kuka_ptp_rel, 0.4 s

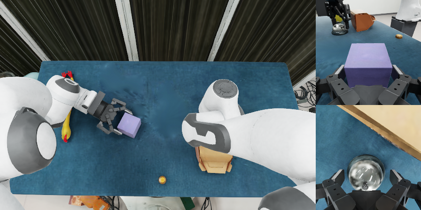R joints 9 21 1 -136 -1 157 113, 496 -160 28, 0 1 -100, -53 85 1, 85. L joints 15 44 -2 -107 -48 95 111, 478 163 41, -35 -86 -38, -93 38 1, 85. Camera 215 13 890, 38 2 -92, 4 -100 0

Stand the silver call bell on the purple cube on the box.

R: PTP_REL {A1 0.09, A2 0.10, A3 -0.05, A4 0.08, A5 0.06, A6 -0.01, A7 -0.02}
R: GRIP(85.0)
L: PTP_REL {A1 0.01, A2 -0.04, A3 0.05, A4 -0.09, A5 -0.02, A6 0.00, A7 0.05}
L: GRIP(85.0)
